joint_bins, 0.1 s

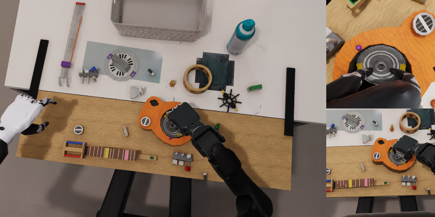R joints -45 -26 37 3 -44 -2 48, 451 -52 34, -17 20 -97, 72 70 2, 31, tips -17 93 168, -16 147 178, -33 104 137, -39 104 115, -53 104 115. L joints -17 61 -1 -20 19 7 -38, 406 333 175, 5 -52 -85, 91 -33 26, 60, tips 41 96 150, 42 176 145, 50 116 106, 63 116 91, 86 113 82. Camera 297 -33 1038, 20 3 -98, 14 -99 0

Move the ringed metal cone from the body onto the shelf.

129 128 128 128 128 128 127 139 128 128 128 128 128 128 128 128 128 128 128 128 128 128 128 128 128 128 128 128 128 128 255 128 128 128 128 128 128 128 128 128 128 128 128 128 128 128
